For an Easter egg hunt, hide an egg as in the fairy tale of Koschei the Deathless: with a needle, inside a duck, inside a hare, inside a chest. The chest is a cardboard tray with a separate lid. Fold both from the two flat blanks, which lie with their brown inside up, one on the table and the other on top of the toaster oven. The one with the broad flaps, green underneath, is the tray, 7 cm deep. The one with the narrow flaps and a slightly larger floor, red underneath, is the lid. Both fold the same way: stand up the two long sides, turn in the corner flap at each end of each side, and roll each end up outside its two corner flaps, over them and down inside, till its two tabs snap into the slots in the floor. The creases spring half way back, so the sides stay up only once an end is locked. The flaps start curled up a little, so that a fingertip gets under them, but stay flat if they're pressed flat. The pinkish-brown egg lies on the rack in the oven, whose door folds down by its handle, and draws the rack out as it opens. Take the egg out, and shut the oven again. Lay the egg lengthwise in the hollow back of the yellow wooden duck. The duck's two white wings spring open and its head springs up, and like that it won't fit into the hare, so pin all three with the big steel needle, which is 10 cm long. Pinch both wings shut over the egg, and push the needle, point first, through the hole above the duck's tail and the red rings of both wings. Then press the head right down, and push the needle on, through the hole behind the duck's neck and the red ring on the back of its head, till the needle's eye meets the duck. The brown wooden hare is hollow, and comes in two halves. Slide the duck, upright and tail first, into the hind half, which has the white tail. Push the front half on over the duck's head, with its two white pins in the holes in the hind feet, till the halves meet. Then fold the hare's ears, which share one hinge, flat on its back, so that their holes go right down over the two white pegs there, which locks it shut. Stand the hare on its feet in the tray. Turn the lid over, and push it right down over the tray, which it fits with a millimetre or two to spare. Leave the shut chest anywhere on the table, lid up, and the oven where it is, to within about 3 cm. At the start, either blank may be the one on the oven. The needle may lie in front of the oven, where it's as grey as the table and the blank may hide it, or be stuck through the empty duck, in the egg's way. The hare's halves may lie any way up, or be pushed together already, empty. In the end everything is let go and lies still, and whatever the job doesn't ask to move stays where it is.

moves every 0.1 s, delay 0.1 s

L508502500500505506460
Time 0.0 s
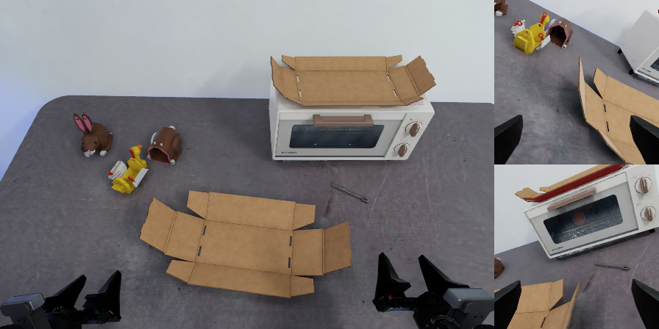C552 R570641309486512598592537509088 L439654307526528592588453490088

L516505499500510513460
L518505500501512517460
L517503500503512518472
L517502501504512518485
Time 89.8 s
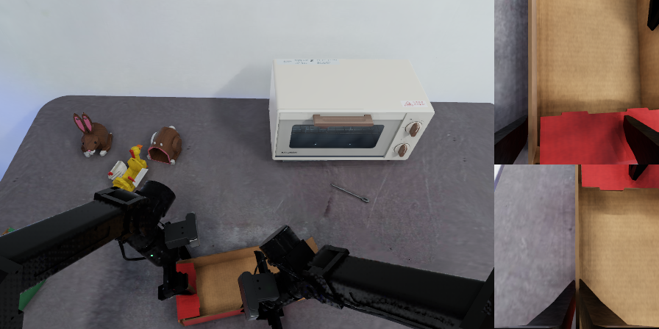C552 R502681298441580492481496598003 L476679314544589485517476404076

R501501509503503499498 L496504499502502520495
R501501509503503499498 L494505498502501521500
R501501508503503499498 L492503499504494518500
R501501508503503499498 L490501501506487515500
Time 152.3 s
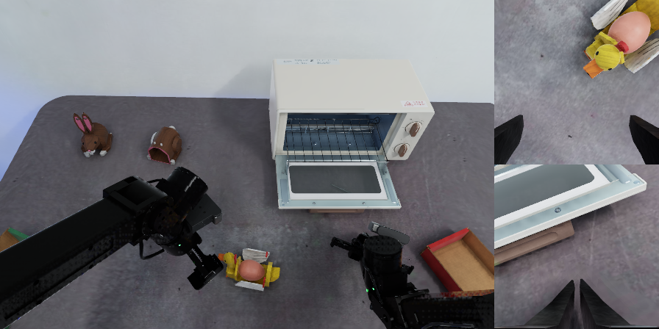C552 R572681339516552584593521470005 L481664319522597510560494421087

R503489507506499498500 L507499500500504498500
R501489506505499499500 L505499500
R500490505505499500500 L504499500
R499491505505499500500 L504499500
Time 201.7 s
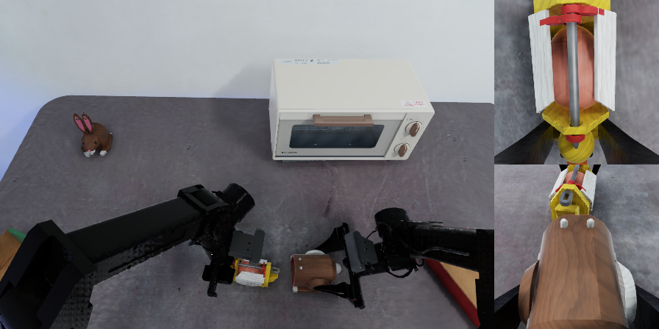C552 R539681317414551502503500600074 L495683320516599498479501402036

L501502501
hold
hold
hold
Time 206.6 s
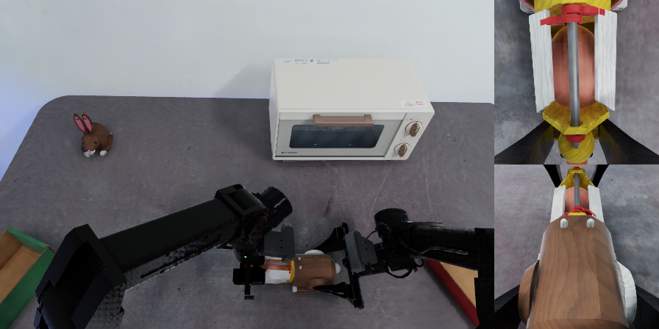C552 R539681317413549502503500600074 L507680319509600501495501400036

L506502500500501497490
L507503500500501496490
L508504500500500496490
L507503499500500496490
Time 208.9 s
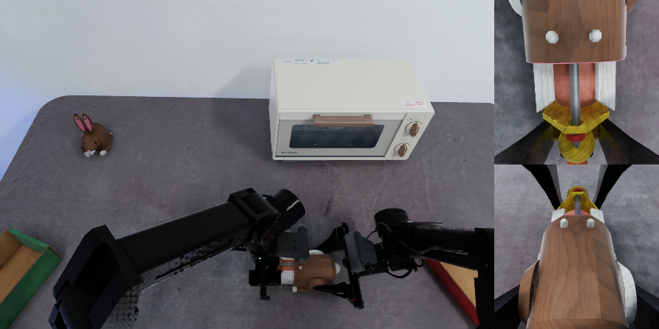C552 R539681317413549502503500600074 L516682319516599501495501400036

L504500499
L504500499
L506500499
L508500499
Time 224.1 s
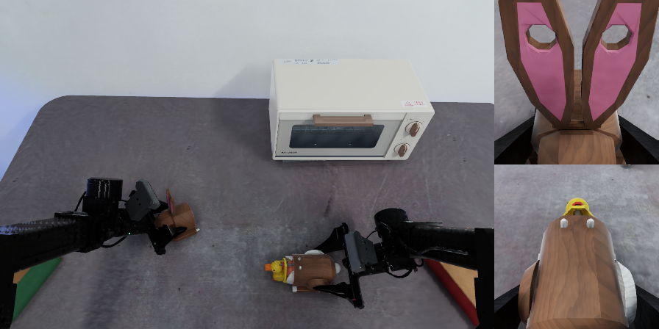C552 R539681317413549502502500600074 L468677347570560538548499412061

L529489479505515496490
L518490489504509497490
L518490489504509497490
L523490484505511496490
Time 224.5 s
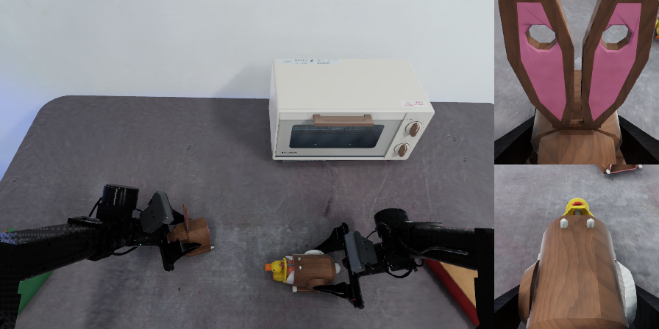C552 R539681317413549502502500600074 L477677338576559526534498406061

L529490477504514495490
L519489488504509496490
L519489489505508495490
L523490484505510495490
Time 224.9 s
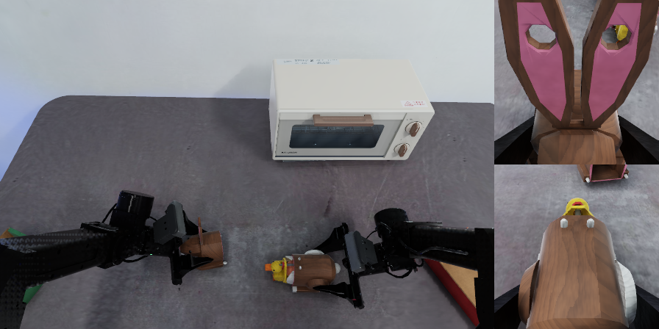C552 R539681317413549502502500600074 L485678330581557516521498402061

L530489479504513494490
L520488489504509495490
L522492493504508495490
L529497492504508495490
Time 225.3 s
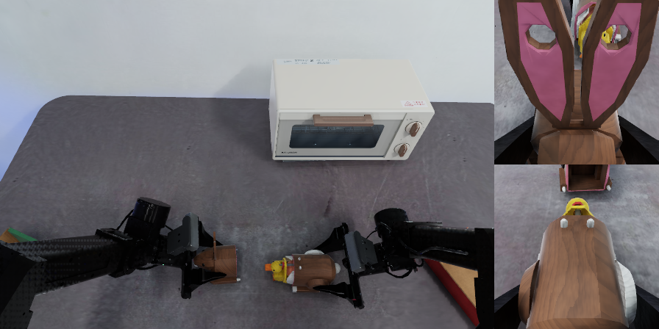C552 R539681317413549502502500600074 L493678322584554505508497400061

L534497491504509494490
L524493497504506494490
L516495504503502496490
L516497506503500497490
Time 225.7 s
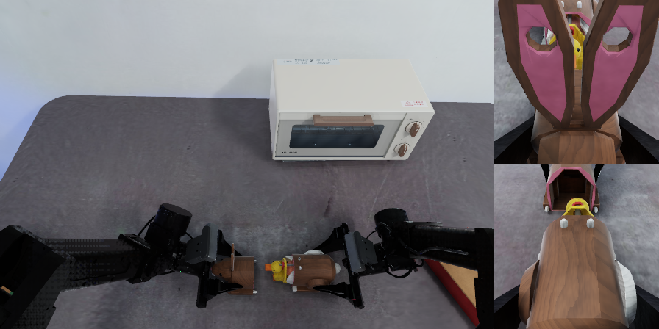C552 R539681317413549502502500600074 L502680317586552497498499400061

L517500506503499498490
L515502506502498498490
L510503507
L508502507501497501490
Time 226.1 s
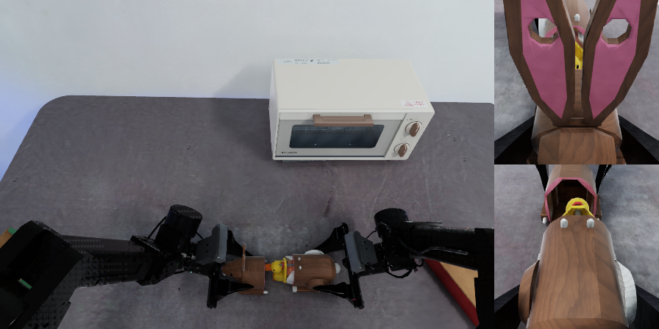C552 R539681317413549502502500600074 L508680317588548496496500400061

L508502507501497502490
L507503506501497502490
L506503506501496502490
L506503506501496502490
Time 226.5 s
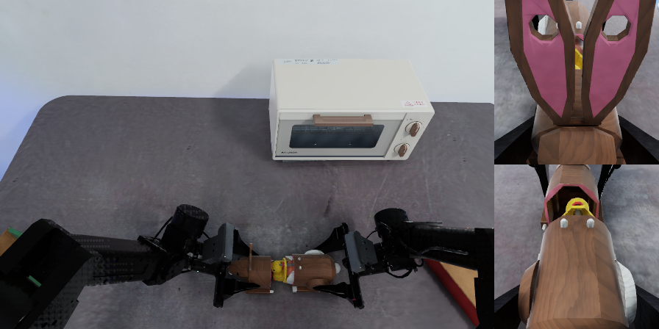C552 R539681317413549502502500600074 L511680317588547496495500400061

L507503506502497502490
L504503507502497502490
L501503507501497502490
L499503507501496503490
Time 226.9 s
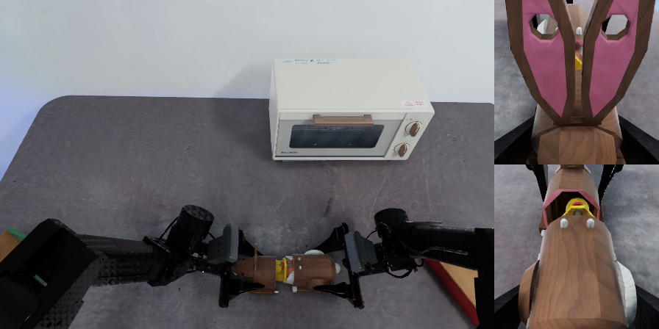C552 R539681317413549502502500600074 L513680317588547496495500400061

L499503507502496503490
L499503507502496503490
L499503507502496502490
L498503506502497502490
L498503506501497502490
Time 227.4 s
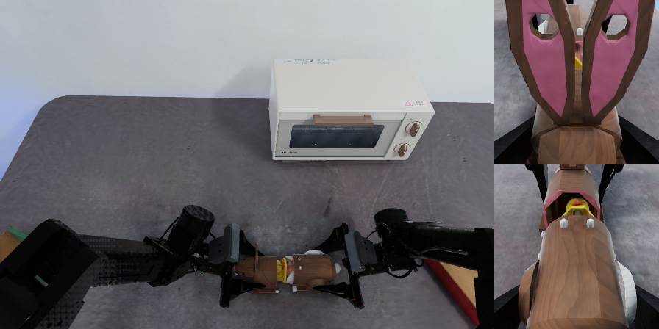C552 R539681317413549502502500600074 L514680317588547496496500400061

L498503505501498502490
L499503504501498502490
L499503504502498502490
L499503504
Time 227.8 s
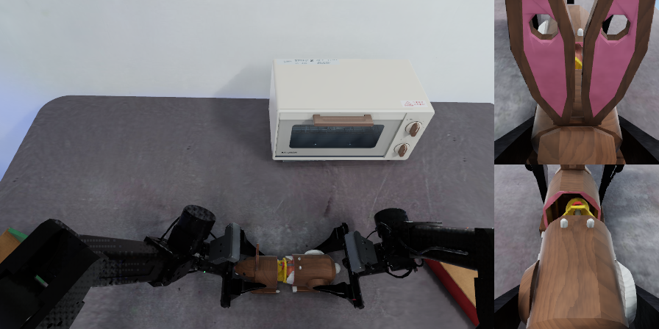C552 R539681317413549502502500600074 L514680317588547497496500400061

L498503504
L498503504
L498503504
L498503504
L498503504
L498503504
L500503504
L501502505
L502502505
L503501505
L503501504
L504501504
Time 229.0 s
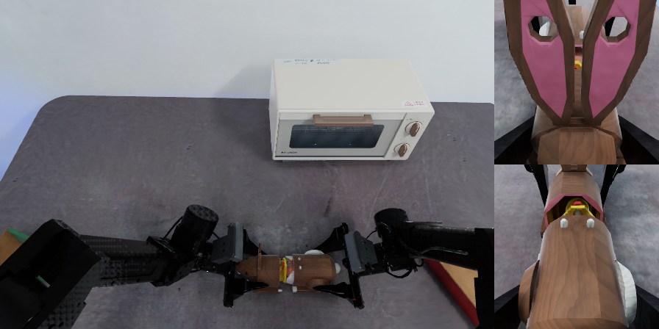C552 R539681317413549502502500600074 L515680318588548497497500400061

L504502503
L504502503
L503501502
L501501503
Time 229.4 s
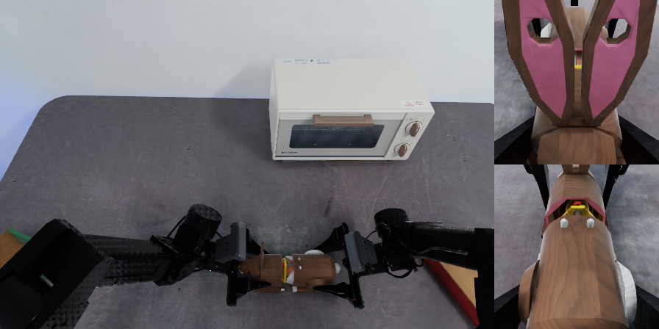C552 R539681317413549502502500600074 L517680318587548498497500400061

L500501503
L499502503
L499502503
L500501503
L500501502
L499502502
L499502502
L500501502
L500501501
L499502501
L499502502
L499501502
L499502501
L500502501
L502501502
L503501502
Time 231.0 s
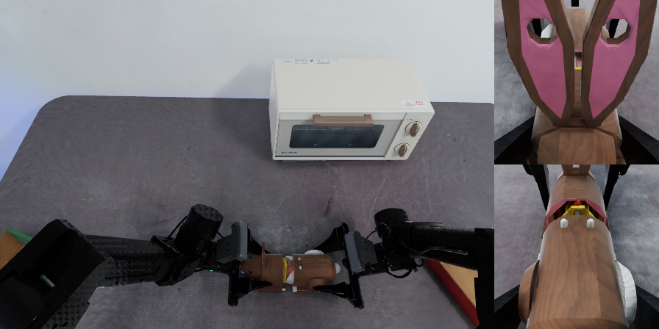C552 R539681317413549502502500600074 L517680318587549498497501400061

L505501502
L506501501
L507501502
L507501501
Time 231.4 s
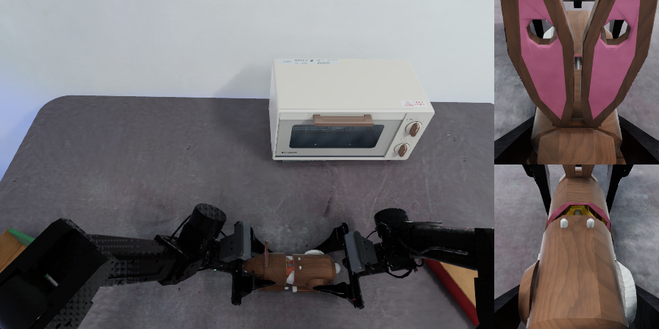C552 R539681317413549502502500600074 L519680319587549499498501400061

L507501500
L509501500
L507501500
L507501500
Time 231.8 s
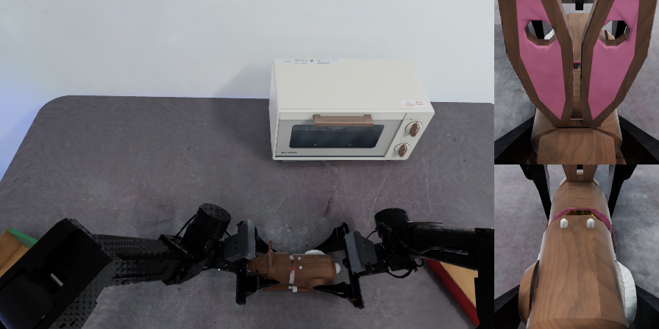C552 R539681317413550502503500600074 L521680319587549499499500400061

L510501499
L510501499
L509500499
R498500499 L508500499
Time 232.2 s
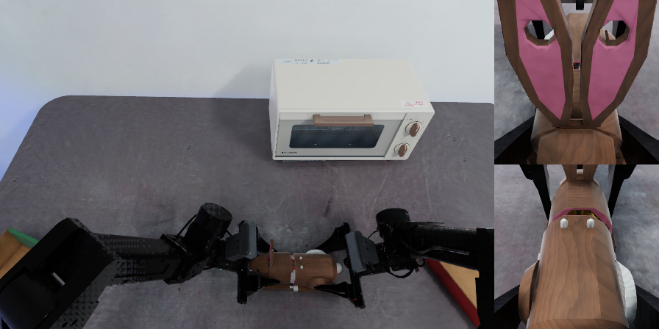C552 R539681318413550503503500600074 L521680319587549499498500400061

R498500499 L508501499
R497500499 L507501499
R497500499 L507500499
R497500499 L507500499
R497500499 L507501499
R497500499 L507501499
R497500499 L507500499
R497500499 L507500499
R497500499 L507501499
R497500499 L507501499
R497500499 L507501499
R497500499 L505500499
R497500499 L503500498
R497500499 L500501498
R497500499 L498501498
R497500499 L498500498
R497500499 L497501497
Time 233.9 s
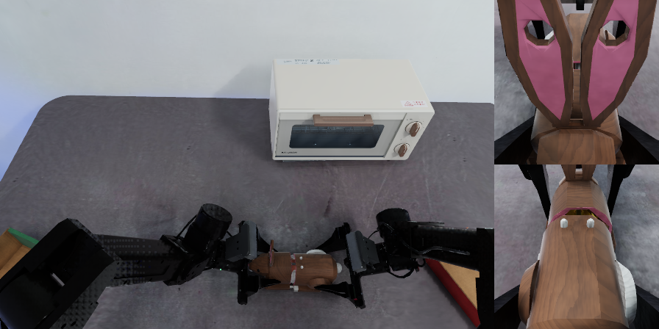C552 R539681318413550503503500600074 L521680319587549500499502400061

R497500499 L498500497
R497500499 L499500496
R497500499 L499501495
R497500499 L499501495
R497500499 L499501495
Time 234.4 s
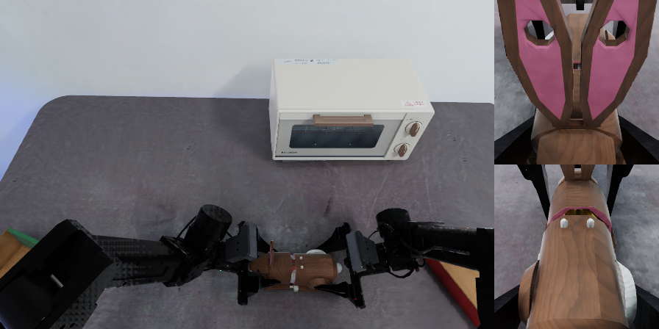C552 R539681318413550503503500600074 L521680319587549501500503400061

R497500499 L499501495
R497500499 L499500496
R497500499 L499500496
R497500499 L499501496
R497500499 L499501496
R497500499 L499501497
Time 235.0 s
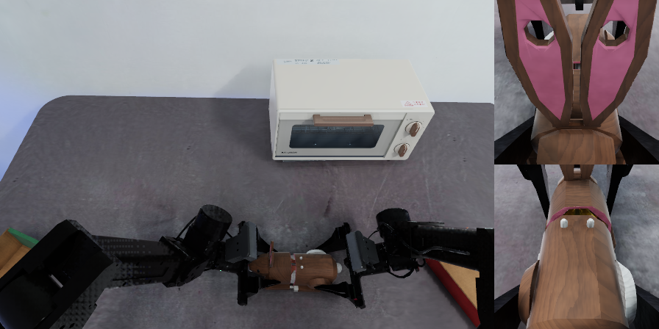C552 R539681318413550503503500600074 L521680319587549501499503400061

R497500499 L500501497
R497500499 L500501498
R497500499 L500501498
R497500499 L500501498
R497500499 L500501498
R497500499
R497500499
R497500499 L501500498
R497500499
R497500499 L501500499
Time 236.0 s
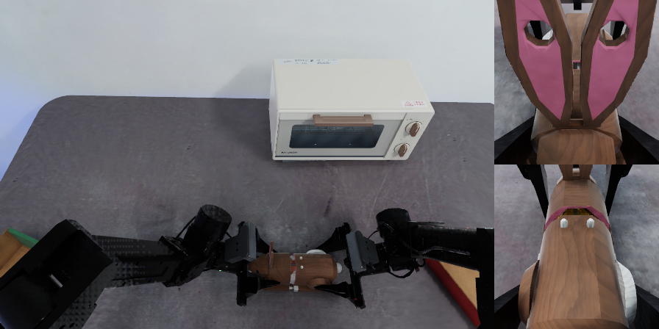C552 R539681318413550503503500600074 L521680319587549500499502400061

R497500499 L501500500
R497500499 L503500500
R497500499 L505500500
R497500499 L507500500
R497500499 L508500500
R497500499 L509499501
R497500499 L509499502
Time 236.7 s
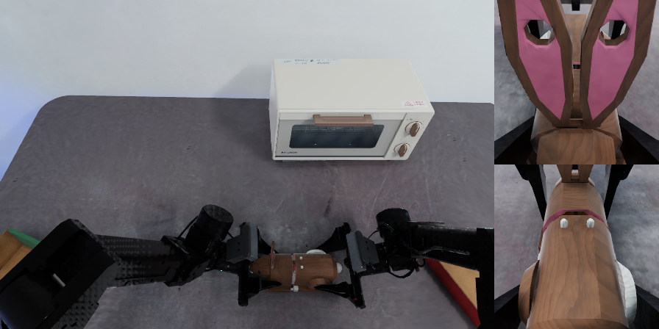C552 R539681318413550503503500600074 L522680318587549499498501400061

R497500499 L508500501
R497500499 L507499501
R497500499 L506499501
R497500499 L505499501
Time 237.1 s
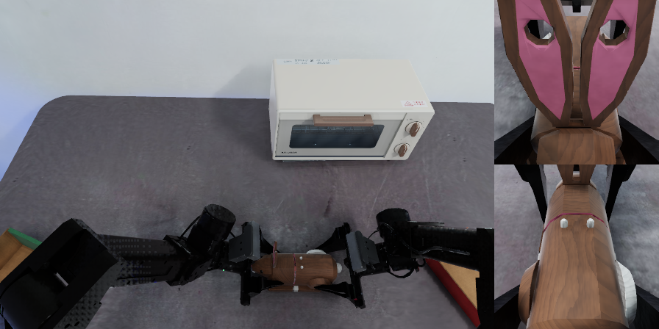C552 R539681318413550503503500600074 L523680319587549498498501400061

R497500499 L505499501
R497500499 L505500501
R497500499 L505499501
R497500499 L504499501
R497500499 L504499501
R497500499 L504499501
R497500499 L504499501
R497500499 L504500501
R497500499 L504499501
R497500499 L506499501
R497500499 L507499501
R497500499 L508499501
R497500499 L508499501
R497500499 L508499501
